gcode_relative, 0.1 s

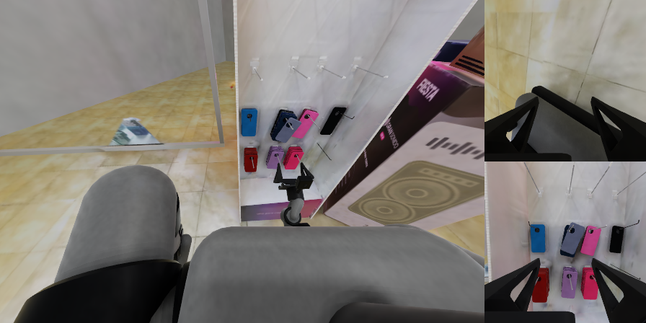R 427 -130 -269, 93 2 36, 2 -100 0, 89. L -21 356 -734, -47 15 -87, 86 31 -40, 89. Base. Camera 64 60 135, 69 0 -72, 0 -100 0

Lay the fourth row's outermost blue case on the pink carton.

M100 (base) 3.8 2.4 0.6
